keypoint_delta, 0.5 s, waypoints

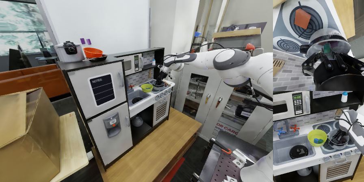R 177 449 912, -50 87 -4, -3 -6 -100, 32. Camera 479, -3 48 88, 100 5 0

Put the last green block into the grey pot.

R501498499500501508500500493
